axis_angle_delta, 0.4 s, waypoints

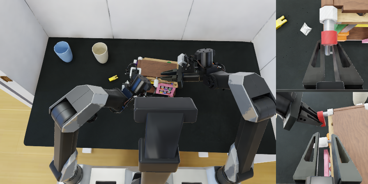R 370 -58 202, 9 95 -30, 97 -16 -21, 21. L 358 61 131, 69 -9 -72, -13 -99 0, 16. Camera -30 40 968, 39 1 -92, 1 -100 -1

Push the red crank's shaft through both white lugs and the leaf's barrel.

right position: 0.0 0.0 0.0; gripper: 2.2
left position: 1.1 -0.1 0.0; gripper: 0.0
